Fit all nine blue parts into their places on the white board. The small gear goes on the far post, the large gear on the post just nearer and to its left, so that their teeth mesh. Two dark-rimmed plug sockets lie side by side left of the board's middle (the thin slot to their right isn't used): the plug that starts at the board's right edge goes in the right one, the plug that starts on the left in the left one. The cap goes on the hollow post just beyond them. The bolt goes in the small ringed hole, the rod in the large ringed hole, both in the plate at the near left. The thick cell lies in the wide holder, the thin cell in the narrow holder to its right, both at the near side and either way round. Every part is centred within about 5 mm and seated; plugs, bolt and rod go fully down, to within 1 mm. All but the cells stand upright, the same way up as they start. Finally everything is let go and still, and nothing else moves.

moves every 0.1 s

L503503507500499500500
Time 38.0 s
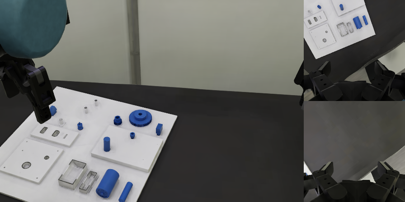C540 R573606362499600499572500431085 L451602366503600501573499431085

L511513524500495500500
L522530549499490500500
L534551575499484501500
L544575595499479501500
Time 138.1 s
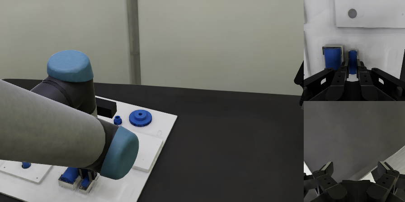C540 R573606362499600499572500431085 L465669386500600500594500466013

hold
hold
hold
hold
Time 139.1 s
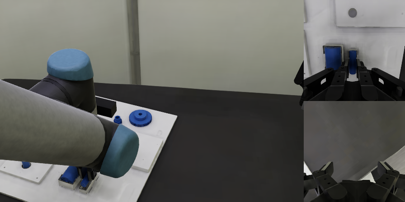C540 R573606362499600499572500431085 L465669386500600500594500466013

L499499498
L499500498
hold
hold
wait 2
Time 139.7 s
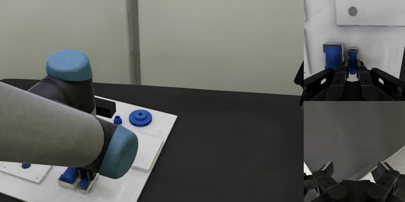C540 R573606362499600499572500431085 L464668385500600500594500466013

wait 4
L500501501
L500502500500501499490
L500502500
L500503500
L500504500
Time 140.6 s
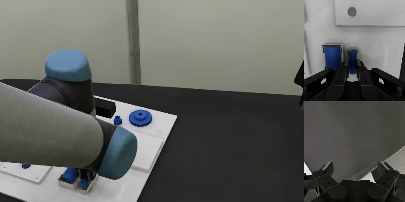C540 R573606362499600499572500431085 L465669385500600500594500465013

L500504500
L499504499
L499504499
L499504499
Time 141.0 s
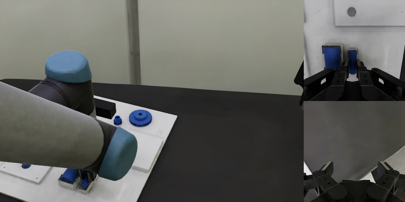C540 R573606362499600499572500431085 L465669385501600500594499465013

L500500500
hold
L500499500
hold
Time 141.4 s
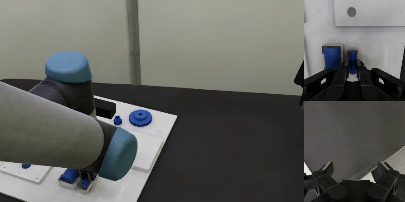C540 R573606362499600499572500431085 L465669386501600500594499465013

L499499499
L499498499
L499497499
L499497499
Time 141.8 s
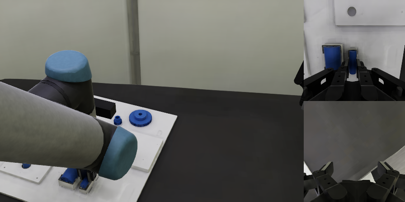C540 R573606362499600499572500431085 L465669385500600500594500465013

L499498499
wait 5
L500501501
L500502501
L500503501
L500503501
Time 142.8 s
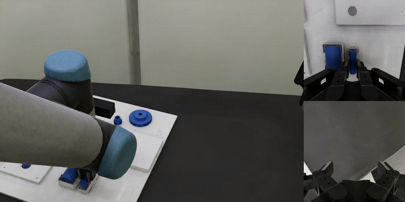C540 R573606362499600499572500431085 L464669385500600500594499465013

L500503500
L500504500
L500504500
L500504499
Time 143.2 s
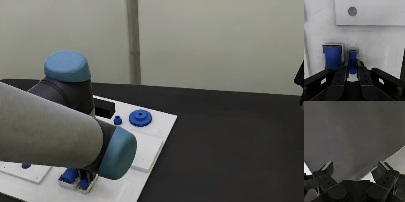C540 R573606362499600499572500431085 L464669385501600500594499465013

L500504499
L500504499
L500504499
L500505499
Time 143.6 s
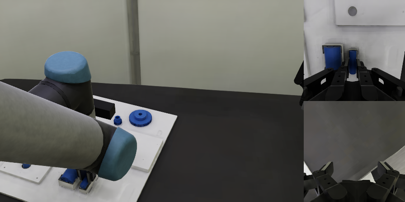C540 R573606362499600499572500431085 L464670385501600500594499465013

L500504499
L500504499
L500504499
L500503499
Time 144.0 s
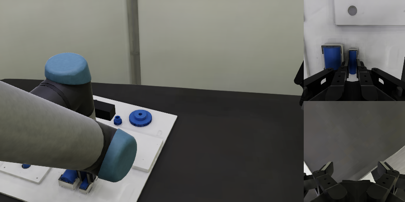C540 R573606362499600499572500431085 L464670385501600500594499465013

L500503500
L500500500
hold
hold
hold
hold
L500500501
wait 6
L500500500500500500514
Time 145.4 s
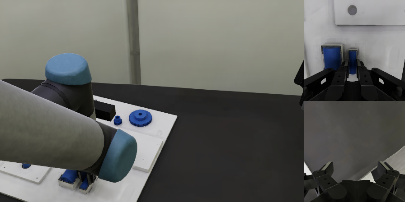C540 R573606362499600499572500431085 L464671385500600500594499465013

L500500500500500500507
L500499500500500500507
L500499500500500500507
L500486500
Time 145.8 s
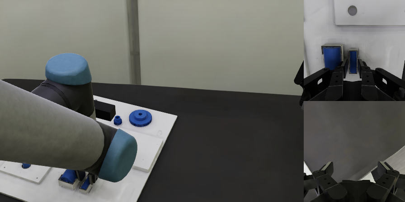C540 R573606362499600499572500431085 L464671385500600500594500465021

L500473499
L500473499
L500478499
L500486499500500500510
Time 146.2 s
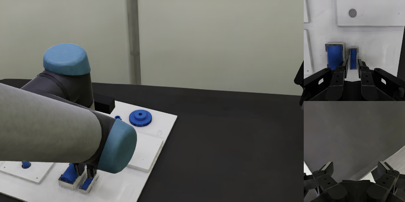C540 R573606362499600499572500431085 L464665385500600500594500465020

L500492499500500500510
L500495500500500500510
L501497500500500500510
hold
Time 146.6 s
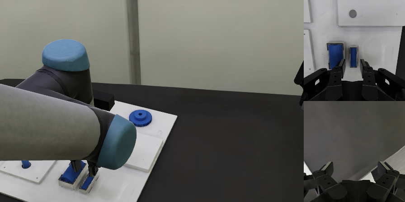C540 R573606362499600499572500431085 L464663385500600500594500465030

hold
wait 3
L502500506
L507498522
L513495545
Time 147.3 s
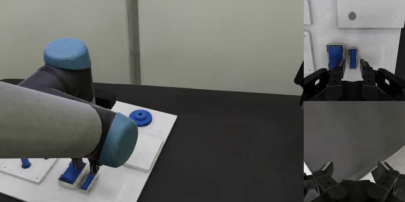C540 R573606362499600499572500431085 L465663387500600500594500465030

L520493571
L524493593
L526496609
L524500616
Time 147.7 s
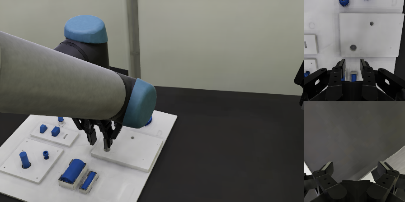C540 R573606362499600499572500431085 L472661407500600500594500465030

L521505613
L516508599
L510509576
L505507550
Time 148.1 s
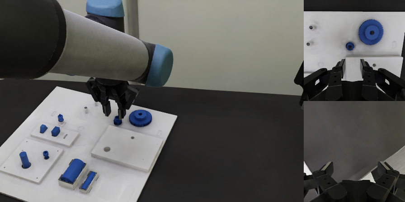C540 R573606362499600499572500431085 L477662431500600500594500465030

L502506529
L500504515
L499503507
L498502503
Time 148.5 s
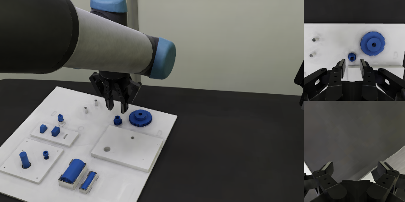C540 R573606362499600499572500431085 L478663436500600500594500465030

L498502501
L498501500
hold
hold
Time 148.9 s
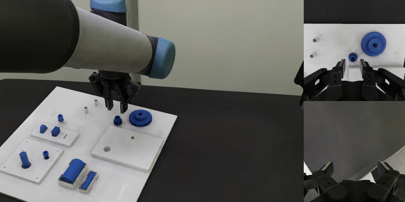C540 R573606362499600499572500431085 L478663437500600500594500465030

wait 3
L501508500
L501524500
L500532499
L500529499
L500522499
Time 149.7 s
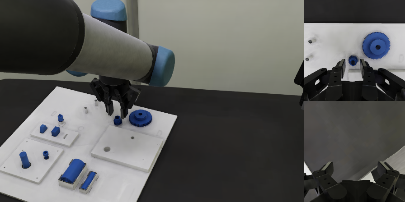C540 R573606362499600499572500431085 L478669437500600500594500465030

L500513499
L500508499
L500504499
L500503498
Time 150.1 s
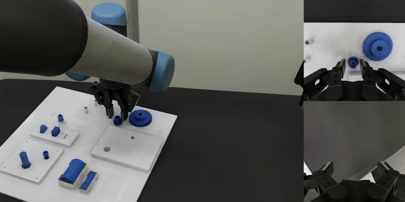C540 R573606362499600499572500431085 L478671437500600500594500465030

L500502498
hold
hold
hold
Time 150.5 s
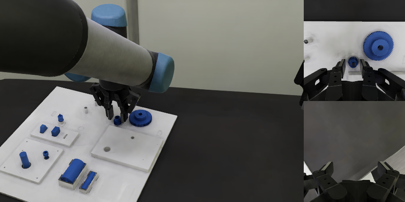C540 R573606362499600499572500431085 L477671436500600500594500465030

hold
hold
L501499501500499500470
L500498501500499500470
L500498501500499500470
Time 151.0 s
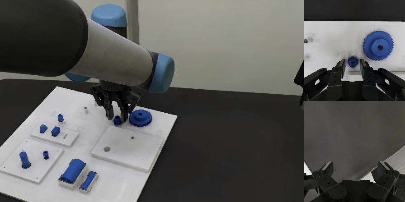C540 R573606362499600499572500431085 L477671436500600499594500465024

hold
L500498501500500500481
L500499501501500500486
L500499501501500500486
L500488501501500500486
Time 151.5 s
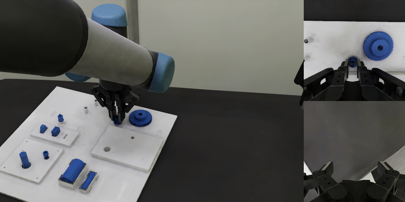C540 R573606362499600499572500431085 L478671437500600500594500466014

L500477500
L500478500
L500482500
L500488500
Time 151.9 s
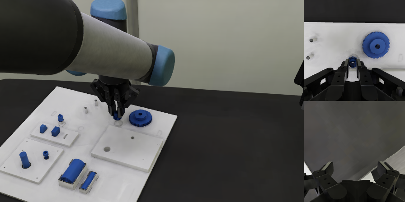C540 R573606362499600499572500431085 L477667437500600500594500466014

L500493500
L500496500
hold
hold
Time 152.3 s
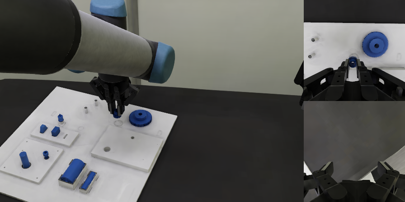C540 R573606362499600499572500431085 L477665437500600500594500466014

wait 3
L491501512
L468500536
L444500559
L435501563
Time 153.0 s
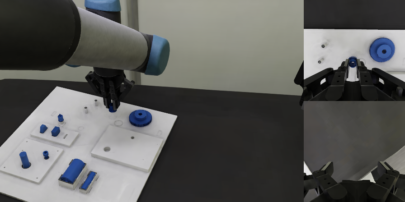C540 R573606362499600499572500431085 L472665444500600501594500465014

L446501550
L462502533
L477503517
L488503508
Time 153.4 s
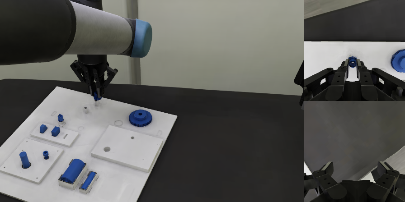C540 R573606362499600499572500431085 L462664454500600501594500465014

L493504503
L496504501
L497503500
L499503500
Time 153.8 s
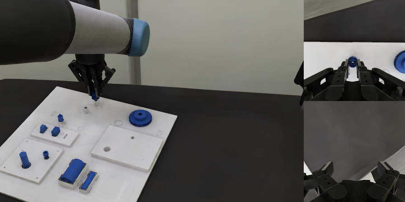C540 R573606362499600499572500431085 L461665455500600500594500466014

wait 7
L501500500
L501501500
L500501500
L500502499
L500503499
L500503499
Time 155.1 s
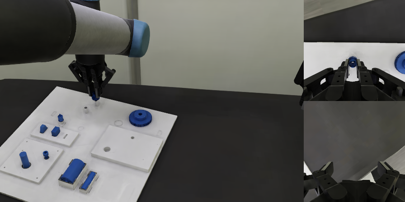C540 R573606362499600499572500431085 L461665455500600500594500466014

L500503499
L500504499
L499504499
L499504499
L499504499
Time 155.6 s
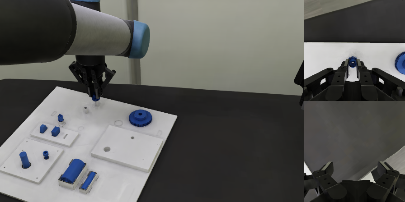C540 R573606362499600499572500431085 L461666455500600500594500466014

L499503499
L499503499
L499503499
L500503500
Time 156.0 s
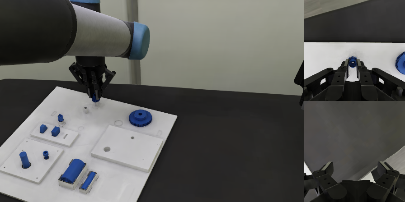C540 R573606362499600499572500431085 L461667455500600500594500466014

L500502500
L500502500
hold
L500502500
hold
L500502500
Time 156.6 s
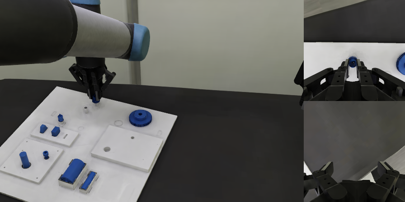C540 R573606362499600499572500431085 L461668455500600500594500466014

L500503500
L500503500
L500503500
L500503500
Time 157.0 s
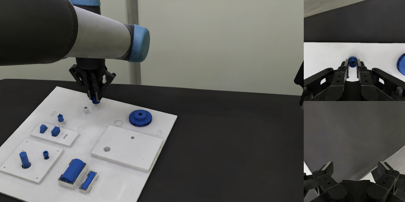C540 R573606362499600499572500431085 L461668455500600500594500466014

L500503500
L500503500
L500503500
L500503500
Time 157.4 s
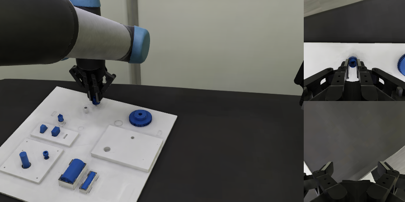C540 R573606362499600499572500431085 L461669455500600500594500466014

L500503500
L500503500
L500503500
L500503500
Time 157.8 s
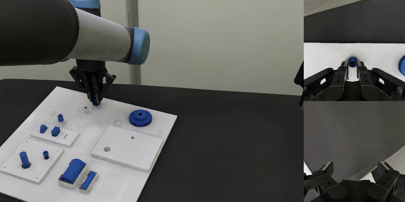C540 R573606362499600499572500431085 L461670455500600500594500466014

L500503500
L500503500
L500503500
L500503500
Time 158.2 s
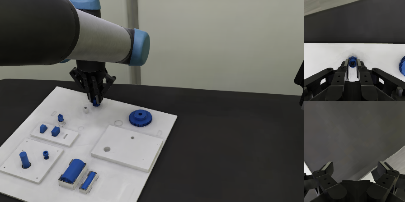C540 R573606362499600499572500431085 L461671455500600500594500466014

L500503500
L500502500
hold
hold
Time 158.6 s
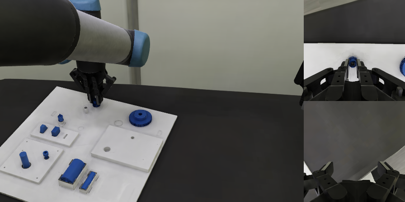C540 R573606362499600499572500431085 L461671455500600500594500466014

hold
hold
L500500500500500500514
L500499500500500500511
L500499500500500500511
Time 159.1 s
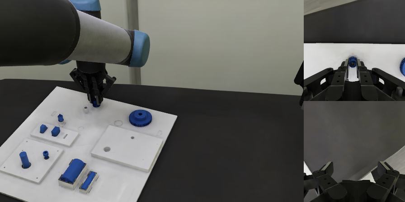C540 R573606362499600499572500431085 L461671455500600500594500466015

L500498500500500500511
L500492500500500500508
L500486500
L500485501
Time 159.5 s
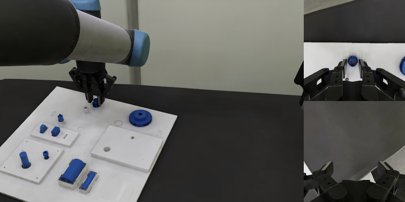C540 R573606362499600499572500431085 L461671454500600500594500466025

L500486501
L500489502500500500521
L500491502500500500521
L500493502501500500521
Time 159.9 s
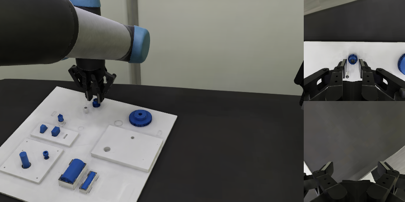C540 R573606362499600499572500431085 L461669454500600499594500466030

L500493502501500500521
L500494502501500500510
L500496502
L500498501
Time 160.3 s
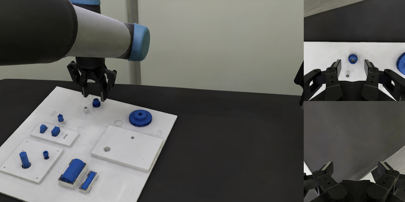C540 R573606362499600499572500431085 L461668454500600500594500466045

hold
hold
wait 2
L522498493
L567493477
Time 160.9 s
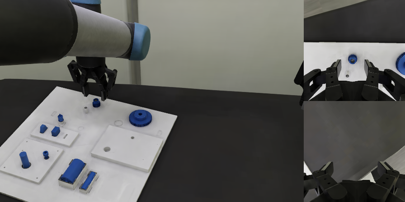C540 R573606362499600499572500431085 L462667454500600500594500466045

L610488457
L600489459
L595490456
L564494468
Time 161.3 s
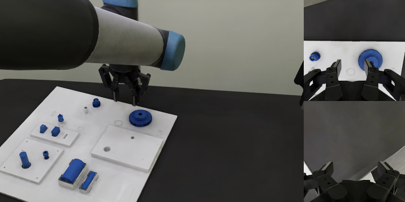C540 R573606362499600499572500431085 L485664445500600500594500466045

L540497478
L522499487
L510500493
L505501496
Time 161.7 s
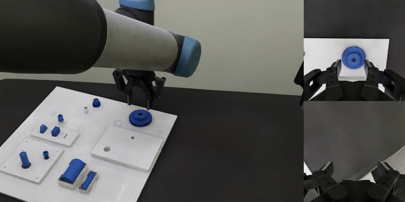C540 R573606362499600499572500431085 L493663441500600500594500466045

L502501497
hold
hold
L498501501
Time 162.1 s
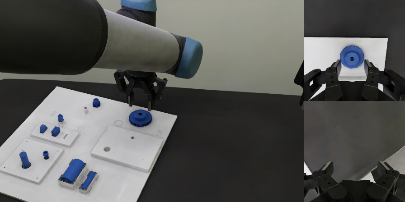C540 R573606362499600499572500431085 L493664440500600500594500466045

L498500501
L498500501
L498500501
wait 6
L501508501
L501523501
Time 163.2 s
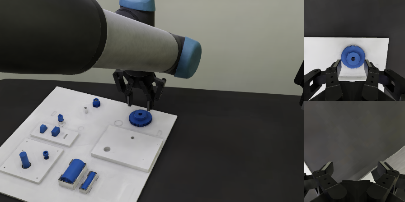C540 R573606362499600499572500431085 L493664440500600500594500466045

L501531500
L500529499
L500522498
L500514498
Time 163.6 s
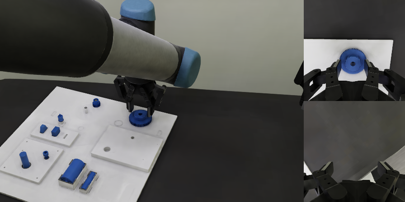C540 R573606362499600499572500431085 L493670441500600500594500466045

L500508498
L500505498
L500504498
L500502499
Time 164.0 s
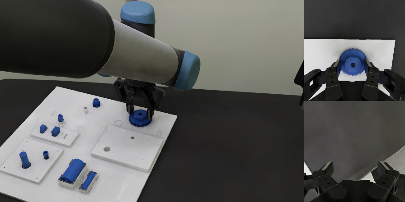C540 R573606362499600499572500431085 L493671440500600500594500466045

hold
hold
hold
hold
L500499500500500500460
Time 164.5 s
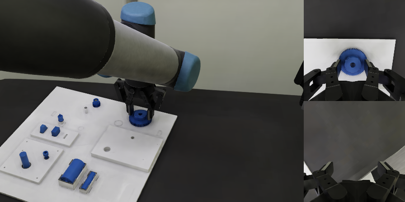C540 R573606362499600499572500431085 L493672440500600500594500466045

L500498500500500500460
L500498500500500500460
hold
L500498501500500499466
